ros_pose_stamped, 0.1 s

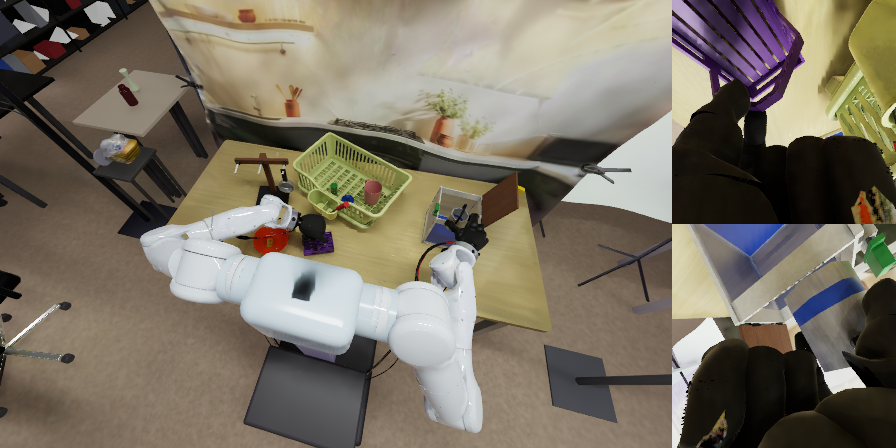R 431 -392 249, 84 43 -34, -45 89 2, 53, tips -2 -102 212, 1 -180 197, -4 -126 111, 10 -126 101, 20 -115 89. L 321 94 106, -24 -10 -97, 37 -93 0, 7, tips 19 147 190, 21 157 180, -1 135 104, 16 126 89, 28 121 85. Camera -138 -92 1042, 50 12 -86, 24 -97 0
right_pose: {position: {x: 0.4312, y: -0.3915, z: 0.2487}, orientation: {x: -0.185, y: 0.798, z: 0.140, w: 0.557}}
right_gripper: {position: 0.0531}
right_thumb: {thumb_x: -0.0020, thumb_y: -0.1021, thumb_z: 0.2123}
right_index: {index_x: 0.0008, index_y: -0.1796, index_z: 0.1970}
right_middle: {middle_x: -0.0044, middle_y: -0.1257, middle_z: 0.1107}
right_ring: {ring_x: 0.0098, ring_y: -0.1262, ring_z: 0.1013}
right_little: {little_x: 0.0199, little_y: -0.1155, little_z: 0.0891}
left_pose: {position: {x: 0.3208, y: 0.0940, z: 0.1065}, orientation: {x: 0.973, y: 0.188, z: -0.128, w: 0.027}}
left_gripper: {position: 0.0071}
left_thumb: {thumb_x: 0.0192, thumb_y: 0.1468, thumb_z: 0.1905}
left_index: {index_x: 0.0209, index_y: 0.1572, index_z: 0.1797}
left_middle: {middle_x: -0.0013, middle_y: 0.1346, middle_z: 0.1041}
left_ring: {ring_x: 0.0159, ring_y: 0.1261, ring_z: 0.0886}
left_little: {little_x: 0.0285, little_y: 0.1214, little_z: 0.0849}

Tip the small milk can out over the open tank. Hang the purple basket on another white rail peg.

right_pose: {position: {x: 0.4629, y: -0.4020, z: 0.2629}, orientation: {x: -0.177, y: 0.797, z: 0.129, w: 0.563}}
right_gripper: {position: 0.0085}
right_thumb: {thumb_x: -0.0022, thumb_y: -0.1029, thumb_z: 0.2123}
right_middle: {middle_x: -0.0044, middle_y: -0.1257, middle_z: 0.1106}
left_pose: {position: {x: 0.3205, y: 0.0943, z: 0.1063}, orientation: {x: 0.974, y: 0.188, z: -0.127, w: 0.027}}
left_gripper: {position: 0.0000}
left_thumb: {thumb_x: 0.0192, thumb_y: 0.1470, thumb_z: 0.1904}
left_index: {index_x: 0.0209, index_y: 0.1571, index_z: 0.1797}
